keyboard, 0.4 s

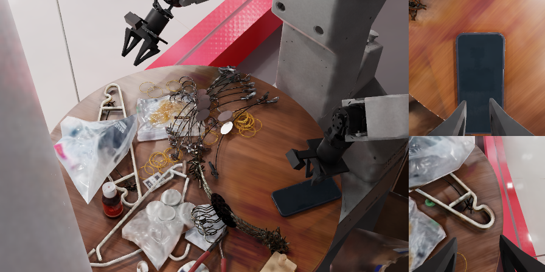R -199 1354 1263, -58 57 -59, -72 0 70, 44. L 260 1371 882, -29 95 -11, -35 0 94, 23. Camera 1459, 0 81 59, 100 0 0

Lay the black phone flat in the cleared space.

L> a2 f26 w2 z67
